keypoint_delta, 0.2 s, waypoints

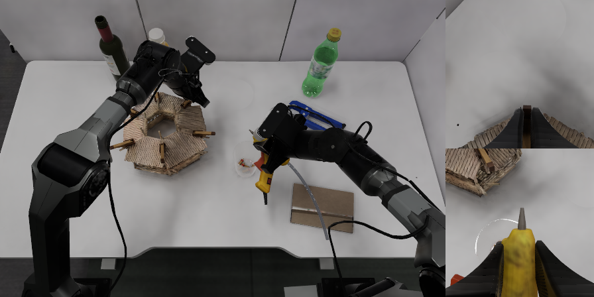R 93 680 332, -52 75 41, 57 -6 82, 23. L -68 707 480, 22 93 29, 69 7 -72, 6. Camera 859, 0 91 42, 100 0 0

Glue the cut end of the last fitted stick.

R500500500513499519487502481 L500483493501497511507498500
